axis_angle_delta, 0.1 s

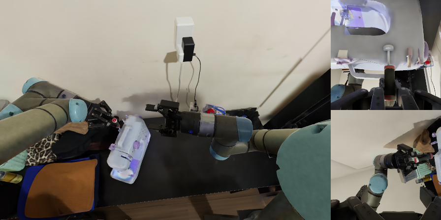R 365 67 405, 24 97 -6, -25 0 -97, 85. L 420 217 288, -23 -84 -49, 97 -26 0, 19. Camera 99 23 852, 55 -3 -84, -6 -100 0

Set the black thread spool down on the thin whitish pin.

right position: 0.0 0.0 0.0; gripper: 8.5
left position: 0.0 0.0 -0.4; rotation: 0.12 0.93 0.34 0.1; gripper: 0.0
